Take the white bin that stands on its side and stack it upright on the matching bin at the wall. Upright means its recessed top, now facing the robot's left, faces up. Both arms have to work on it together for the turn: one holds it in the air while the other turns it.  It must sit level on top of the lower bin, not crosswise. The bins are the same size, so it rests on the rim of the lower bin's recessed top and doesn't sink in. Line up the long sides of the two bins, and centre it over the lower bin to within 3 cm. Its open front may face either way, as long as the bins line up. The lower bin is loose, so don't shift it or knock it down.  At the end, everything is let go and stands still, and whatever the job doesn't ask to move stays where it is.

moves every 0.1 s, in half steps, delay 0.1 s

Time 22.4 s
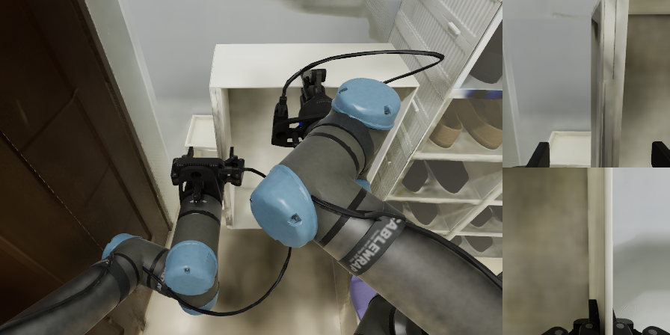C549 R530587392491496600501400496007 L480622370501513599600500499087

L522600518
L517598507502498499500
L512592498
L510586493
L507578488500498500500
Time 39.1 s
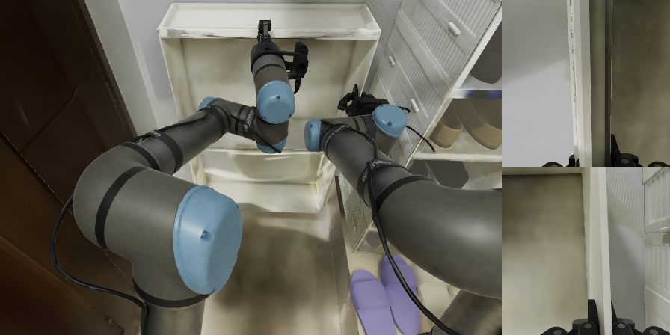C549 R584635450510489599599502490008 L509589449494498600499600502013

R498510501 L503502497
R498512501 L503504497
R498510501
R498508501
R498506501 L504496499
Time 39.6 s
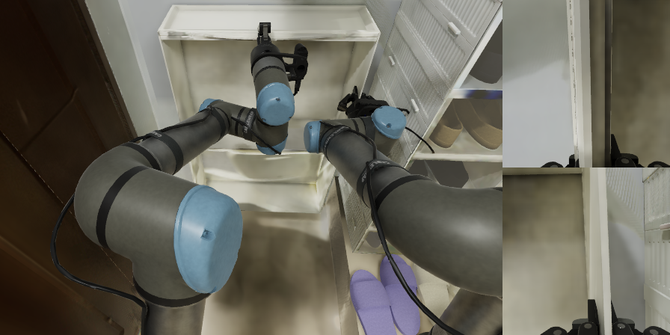C549 R584636450510489599599502490008 L509591449494498600499600502013

R498504501 L504496499
R498504501 L504496499
R498504501 L503496497
R498504501 L503496497
R498504501 L503496497
R498504501500500500529 L503496497502502499540
R498504501500500500529 L503496497502502499540
R498504501500500500529 L504496499500502500540
R498508499498500501519 L500496500500500500540
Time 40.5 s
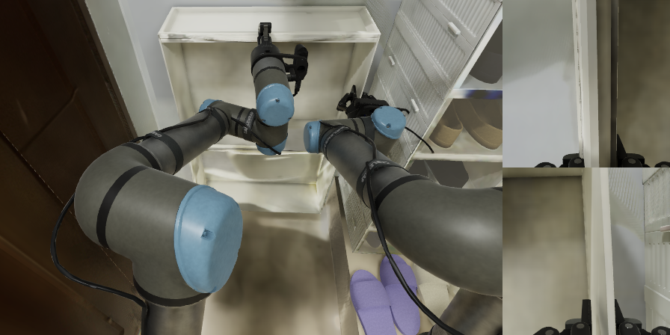C549 R584635450510488599599502490025 L509591449495498600499600502027

R499508498498500501506 L499496498500500500540
R500506500 L499496498502500499540
L500500500500500500530
L500500500500500500518
L500502500500500500506
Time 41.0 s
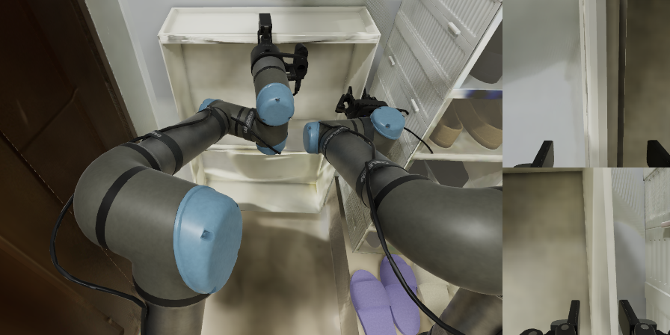C549 R584636450510489599599503490037 L509590449495497600499600502084

hold
hold
hold
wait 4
R499486477 L500486479
R499472454 L499472456
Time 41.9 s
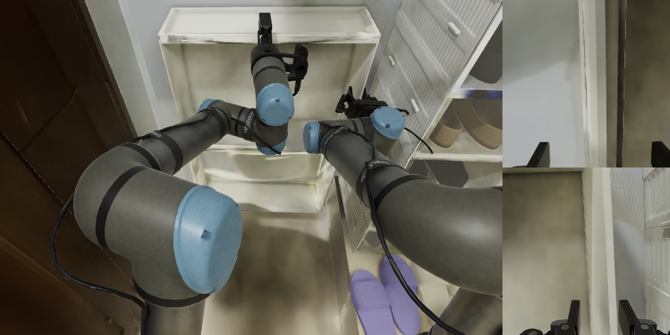C549 R584636450511489599599503490037 L509590449495497600499600503087

R495450422 L497446423
R495438408 L494434406
R493430395 L495426395
R496430397 L495426395
R496442411 L496436411
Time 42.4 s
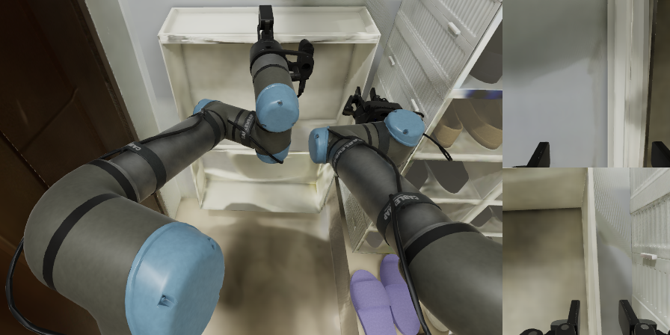C549 R583624431511489599599503490037 L508578431495498600499600502087

R497452428 L494448426
R497476461 L497472461
R497490484 L499486482
hold
hold
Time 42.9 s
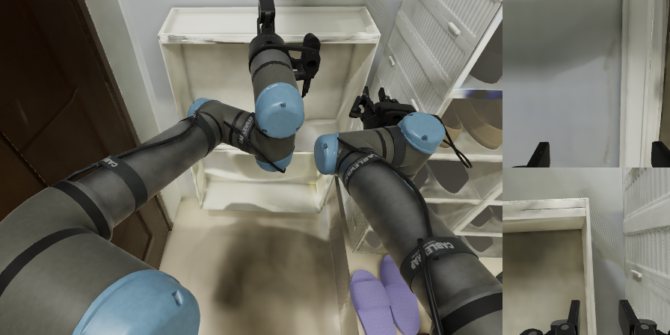C549 R583616420511489599599503490037 L508571419495498600499600502087

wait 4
R502510508 L500508506
R502518514 L500518513
R503526518 L500528519
R503526518501500498500 L500534521
R503524516 L500530519
R503522516 L501530518
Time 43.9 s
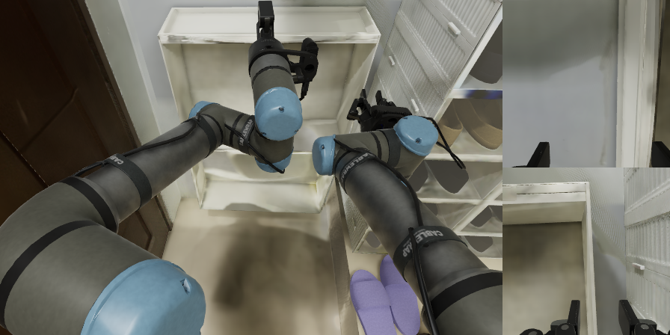C549 R583621423510489599599502490037 L508574422495497600500600503087

R501524516 L500528519
R502526520 L501532523
R502526520 L501532523
R502526520 L503532522
R502524520 L501532523
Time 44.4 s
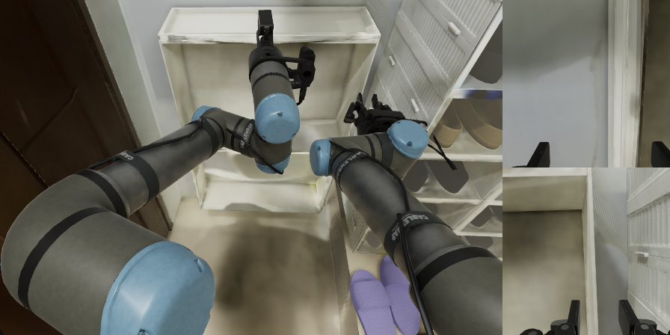C549 R583627427510489599599501490037 L508580426495497600499600503087

R501520518 L500528521
R502518520 L501524523
R501514525 L501522525
R502516529 L501522531
R502514529 L501522531
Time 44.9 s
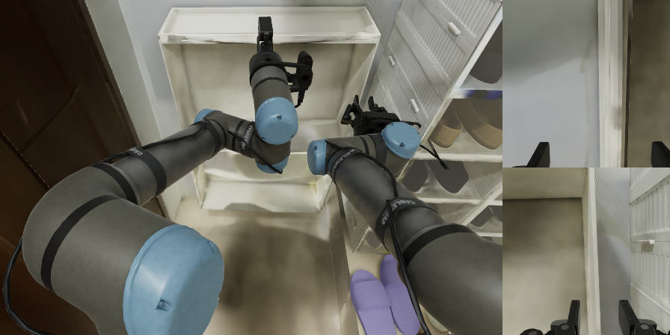C549 R584632432510489599599501490037 L508585431495497600499600503087

R502516527 L501520531
R502514527 L501520529
R502510529 L501516531502500499474
R504506532 L502514533502500499474
R502504533 L502512535500500500474
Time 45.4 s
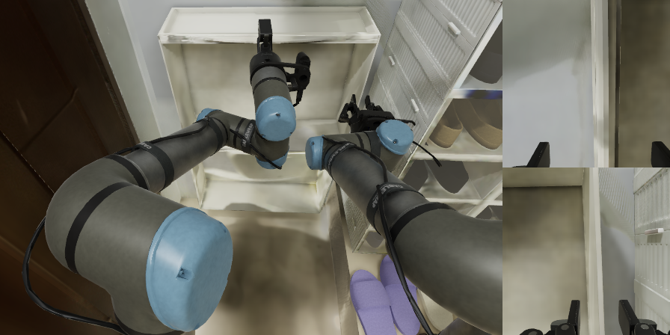C549 R584635438510489599599501490037 L508589437495496600500600503080

R502506533 L500512534498500501488
R502504529 L501510531
R503502530 L499508532500500500482
R503500530 L502508533500500500482
R503500530 L501508531500500500482
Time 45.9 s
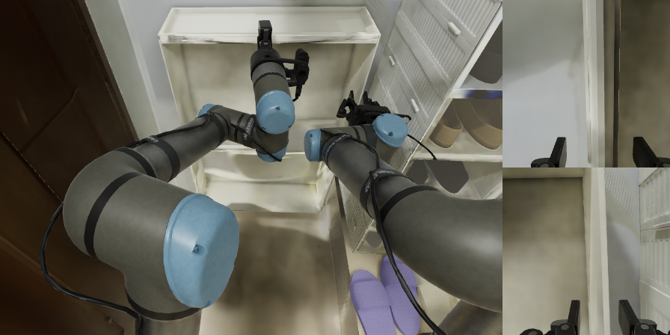C549 R584636446510489599599501490037 L509590444495496600500600504054

R502502520 L501506525
R501500510500500500463 L500506515498500501460
R501500504500500500463 L500506506498500501460
R501498502500500500463 L501506502500500500460
R501498502500500500480 L501502502499500498471
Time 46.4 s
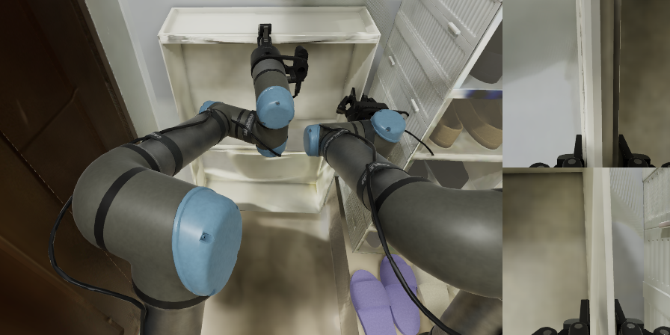C549 R584637449510489599599501490014 L509591448495497600499600503021

R500498500500500500492 L500500500499502498485
R500498500500500500492 L500498500500500500486
R500498500500500500492 L499496498502500499486
L500496500502500499486
hold
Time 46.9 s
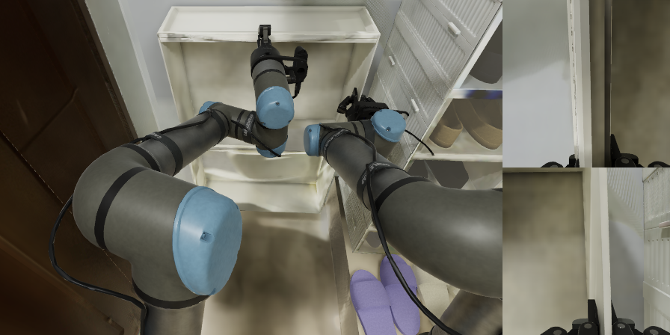C549 R584637449510489599599501490008 L509591448495497600500600503013

hold
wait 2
R504496499501500502492 L506492498
R506492498 L510486497501500502490
R508490500501500504492 L513480496
R506488500 L511482496501500504490
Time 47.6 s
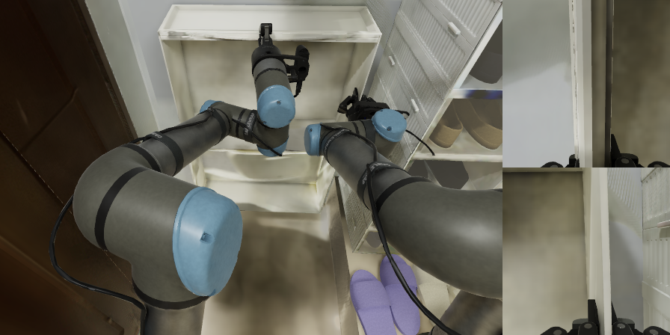C549 R585636449510489599599502490008 L510590448495497600499600503013

R506490500 L508484498
R499486502 L501484502
R494484506 L492484507
R492486509 L490488507
R492492507 L492494507
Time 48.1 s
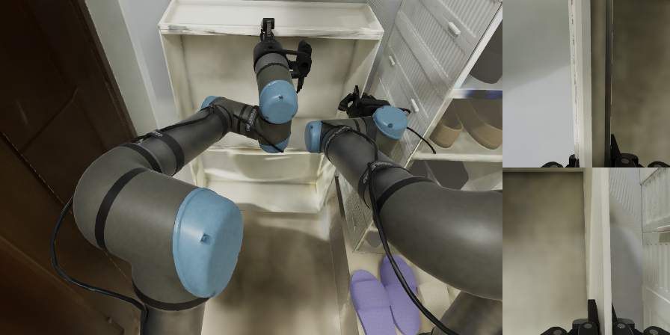C549 R585635449511489599599503490008 L510587448495497600498600503013

R495500506 L495498506
R495502506 L495500506
R496502507 L495502506
R497500505 L495500504
R499500504
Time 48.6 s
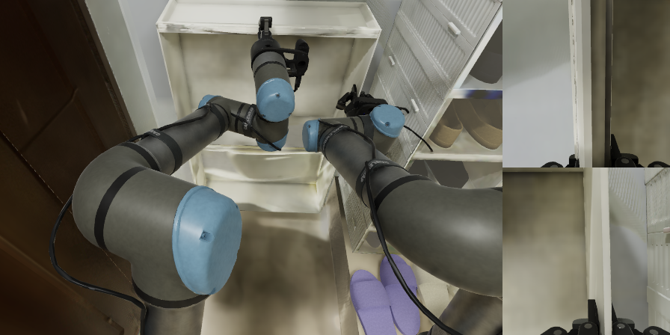C549 R583635451510489599599503490008 L509587449495497600498600503013

R501500502 L498502501
R501502502 L498504501
R501504502 L498506501
R501506502 L501506502
R502508499 L501508502
R500500500 L500500500
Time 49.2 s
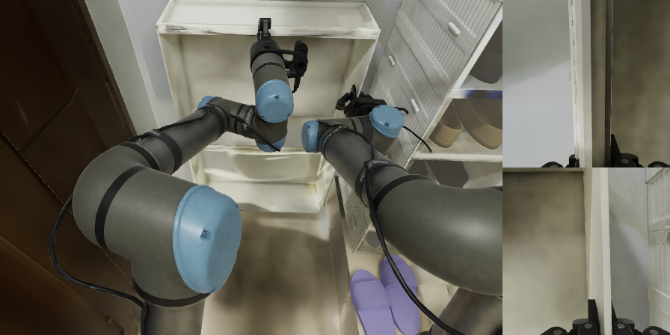C549 R583635451510489599599503490008 L509588449495497600498600503013

R500500500 L500500500
hold
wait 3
R500498500 L500500500
R500502500 L500502500
hold
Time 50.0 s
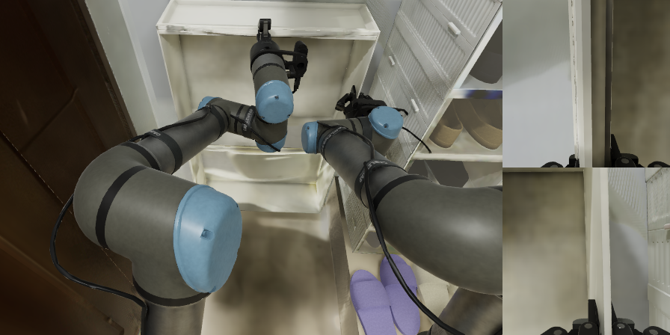C549 R583636450511488599599503490008 L509588450495497600498600503013

R500504500 L500504500
R500506500 L500506500
R500506500 L500508500
R500508500 L500508500
R500506500 L501506502
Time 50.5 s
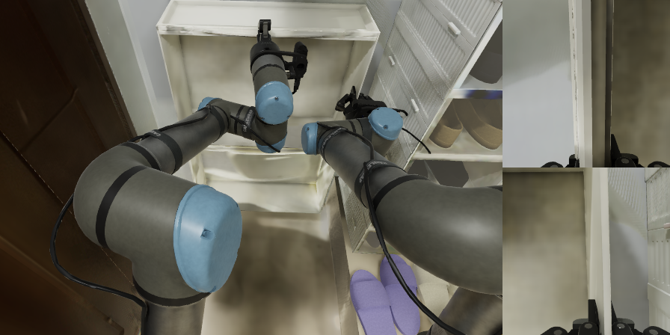C549 R583636450511488599599503490008 L509589449495496600498600504013

R500504500 L501504502
hold
hold
hold
R501502502498500501529 L500502500500500500540
R501502502498500501529 L500502500500500500540
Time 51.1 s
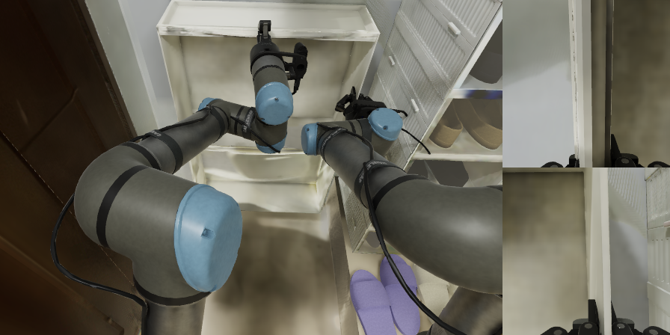C549 R583637450511488599599503490008 L509589450495496600498600503013

R500500500498500501529 L500500500500500500540
R500502500500500500518 L500502500498500501540
R500502500500500500505 L500502500498500501540
L500502500500500500540
L500502500500500500530
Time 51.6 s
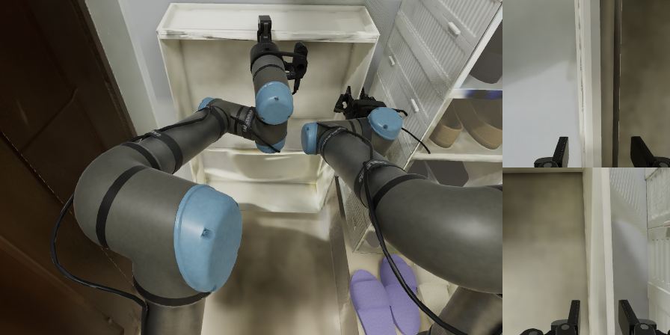C549 R583636451511489599599503490037 L509589450495497600498600503063

L500502500500500500518
L501504502498500501506
hold
hold
hold
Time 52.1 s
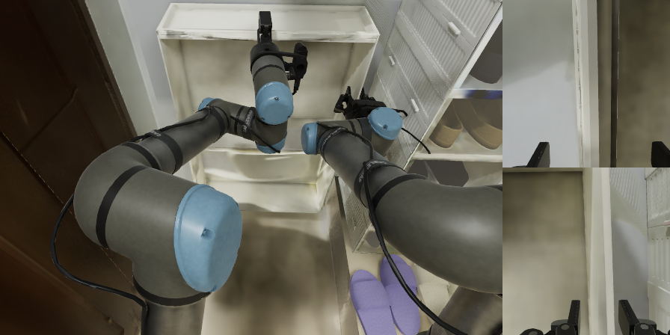C549 R583637450511489599599503490037 L509589450495497600498600503087

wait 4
R499484477 L499486477
R499470454 L499470454
R497446423 L497450421
R495436409 L497438407
R496426397 L495432395
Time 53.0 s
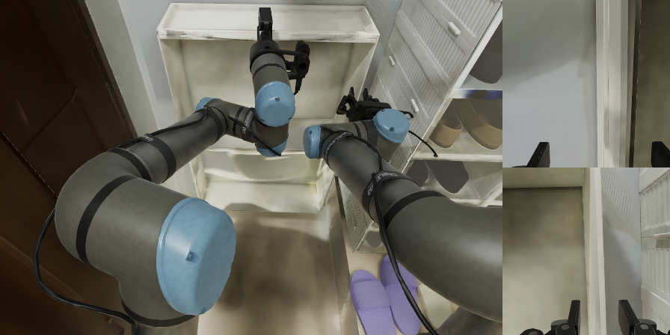C549 R583631441511489599599503490037 L508583440495497600498600503087

R496428397 L495430395
R496438411 L496442411
R497450428 L497454428
R499472463 L499478463
R500486485 L499490484
